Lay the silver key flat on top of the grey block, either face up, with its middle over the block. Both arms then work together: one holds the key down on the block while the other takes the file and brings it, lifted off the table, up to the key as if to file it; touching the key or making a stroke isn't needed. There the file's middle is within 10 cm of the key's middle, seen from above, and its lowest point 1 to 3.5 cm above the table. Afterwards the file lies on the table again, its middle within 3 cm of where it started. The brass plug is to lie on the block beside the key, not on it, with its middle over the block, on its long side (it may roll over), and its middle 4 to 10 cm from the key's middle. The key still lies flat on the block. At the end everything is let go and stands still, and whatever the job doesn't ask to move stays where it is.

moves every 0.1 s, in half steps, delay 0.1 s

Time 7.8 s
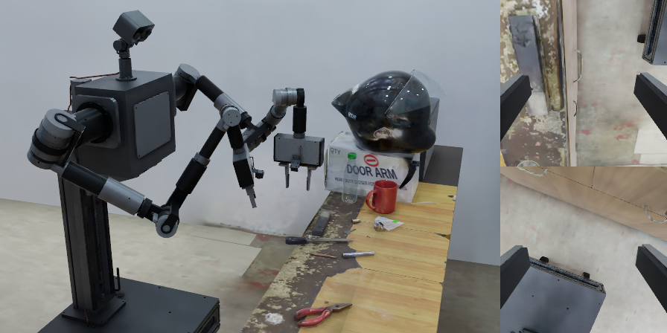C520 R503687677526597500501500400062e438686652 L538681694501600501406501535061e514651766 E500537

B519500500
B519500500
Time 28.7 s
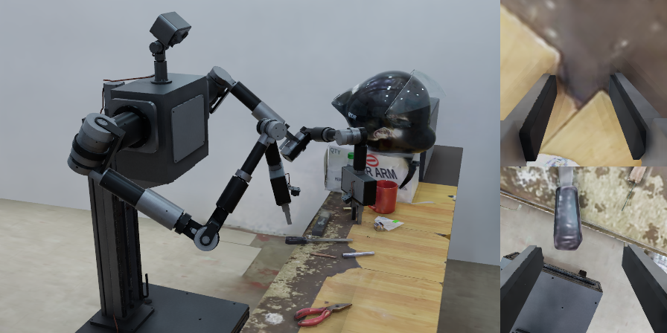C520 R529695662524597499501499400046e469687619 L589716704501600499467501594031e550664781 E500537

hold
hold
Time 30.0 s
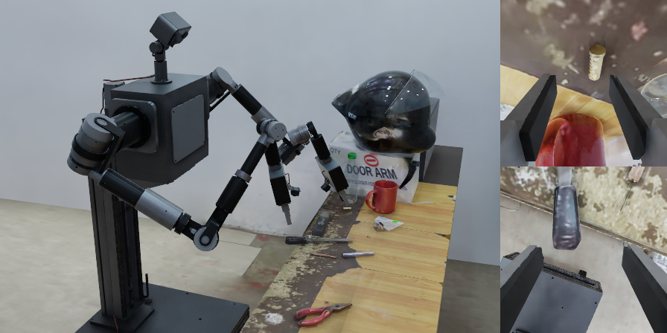C520 R529695662524597499500499400046e469687619 L583707725544590507482501598031e548676801 E500537

L500500504e483524496
L497504497
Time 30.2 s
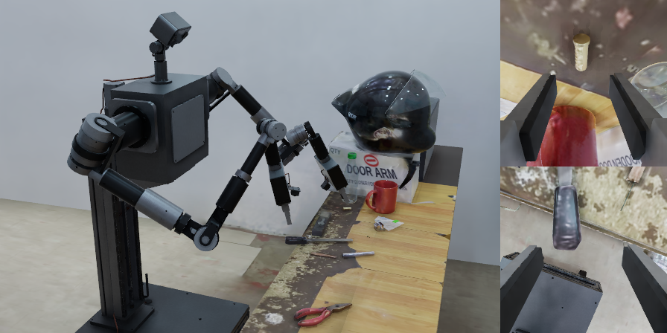C520 R529695662524597499501499400046e469687619 L583706728546588508482500598031e547677802 E500537

L500500500
hold
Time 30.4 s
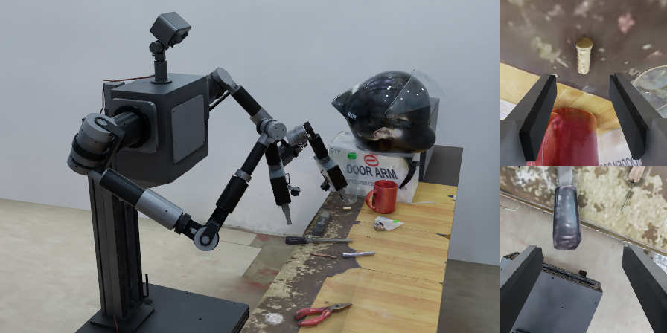C520 R529695662524597499501499400046e469687619 L583706727546588508482501598031e546678801 E500537

hold
L500508500500502500500
L503518501
L508528503500504500500e475534501
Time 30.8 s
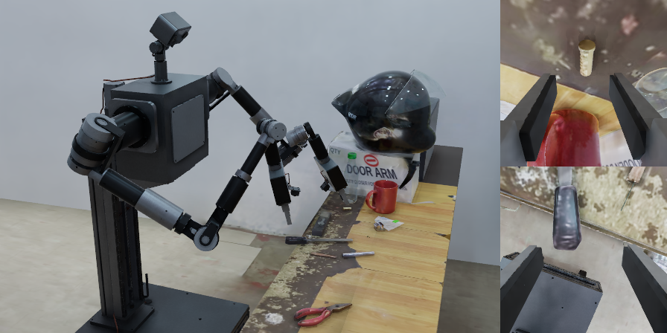C520 R529695662524597499501499400046e469687619 L583707727546589507483501599031e546679802 E500537

L512534504e468542501
L505530502
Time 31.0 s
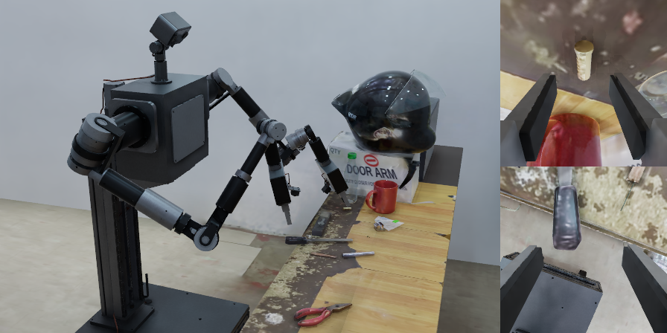C520 R529695662524597499501499400046e469687619 L584710727547588507484501599031e544682802 E500537

L505518502
L505512502e482522492
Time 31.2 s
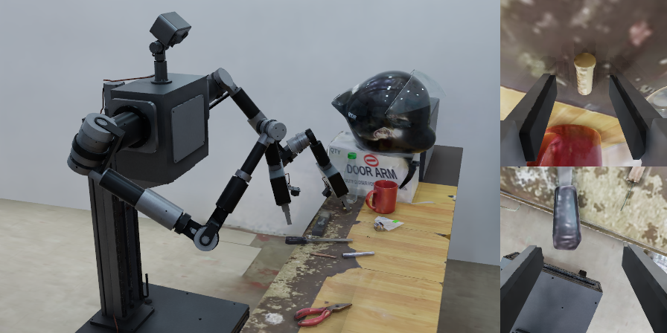C520 R529695662524597499501499400046e469687619 L585713727546588506485501599031e542685802 E500537

L505510502e477526490
L500508500
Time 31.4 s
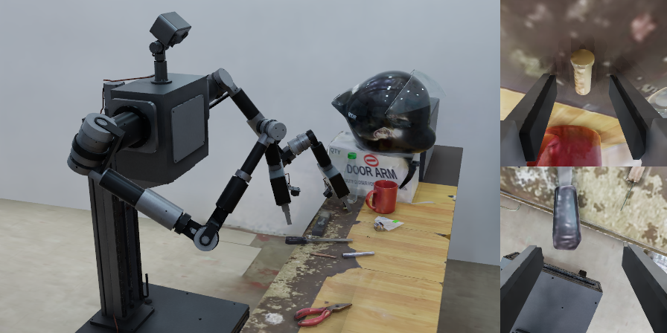C520 R529695662524597499500499400046e469687619 L586714728547588507485501599031e540686802 E500537

hold
hold
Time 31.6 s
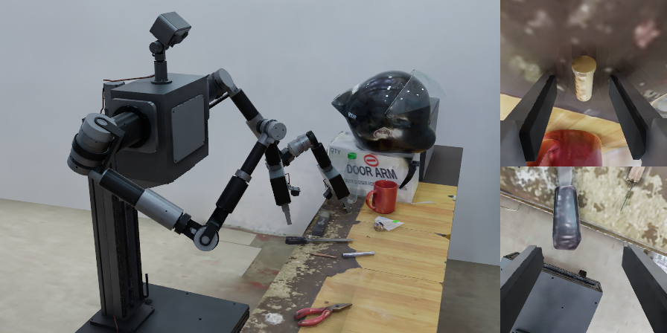C520 R529695662524597499500499400046e469687619 L586715728546588507484501599031e539688802 E500537

hold
L500500500500500500470
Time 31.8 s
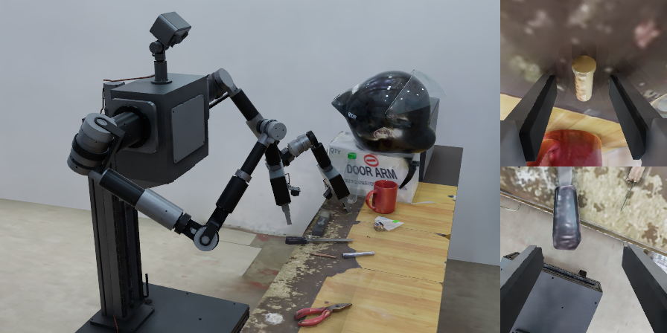C520 R529695662524597499500499400046e469687619 L586715728546588506484501599031e539688802 E500537

L500500500500500500470
L498500501500500500492
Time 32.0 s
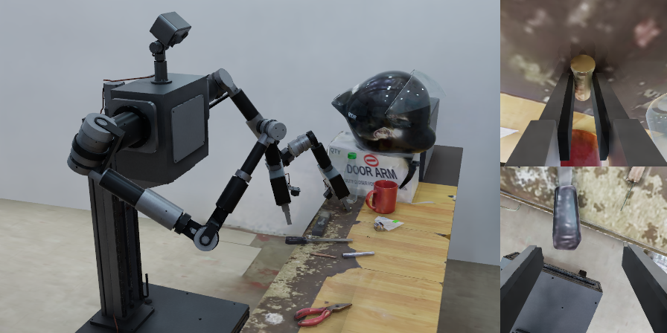C520 R529695662524597499501499400046e469687619 L586715728546588506485501599009e539688802 E500537

L500498500500500500492
L500500500500500500492
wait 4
L497488499
L497478499
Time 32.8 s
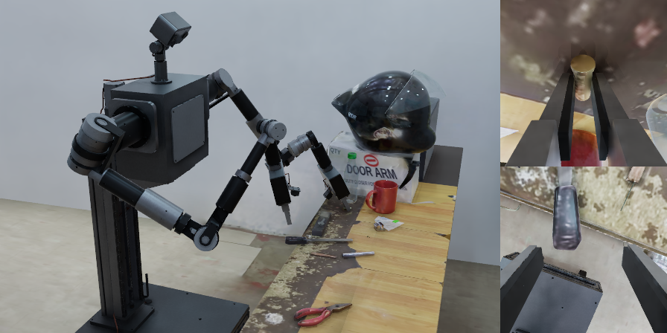C520 R529695662524597499501499400046e469687619 L586715728546588507484501599009e539688801 E500537

L494458496
L492440495e502492465
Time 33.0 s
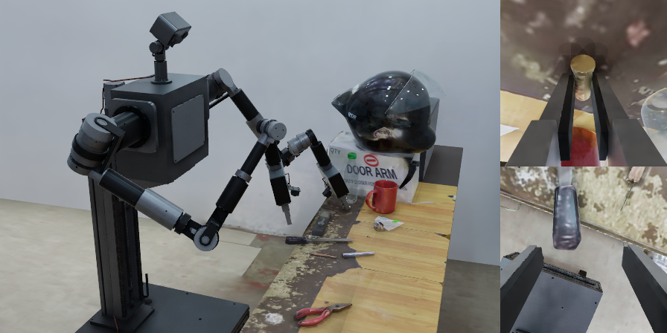C520 R529695662524597499501499400046e469687619 L585712728546589507484500599009e539687800 E500537

L472456472e490504446
L448482449
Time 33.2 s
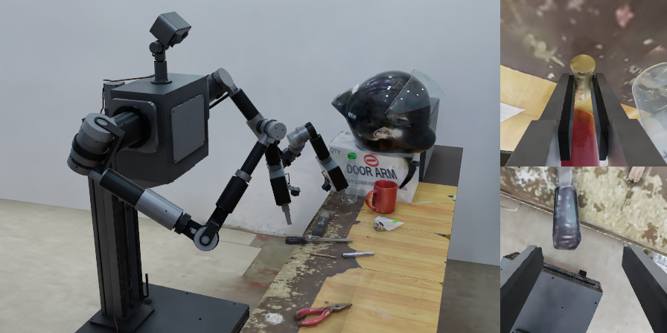C520 R529695662524597499501499400046e469687619 L583706727546589507484500599009e539687796 E500537

L441496441
L441500441
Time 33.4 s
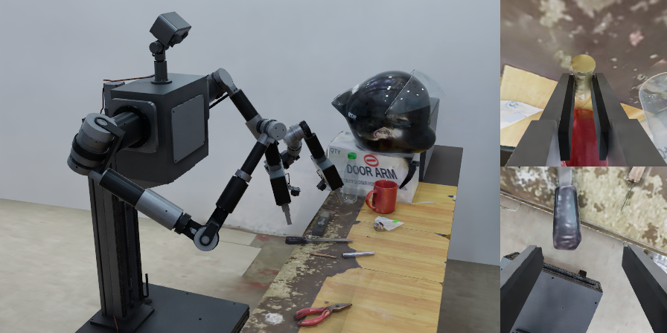C520 R529695662524597499501499400046e469687619 L578705722546588507484501599009e538687790 E500537

L444502444e464518435
L448502447e458520437
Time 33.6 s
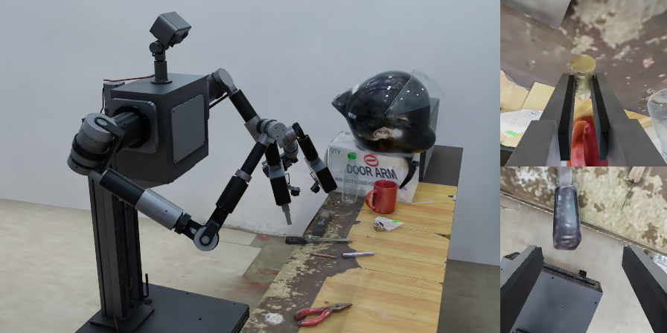C520 R529695662524597499501499400046e469687619 L572704716547588507484501599009e535688784 E500537

L460504462
L474502476
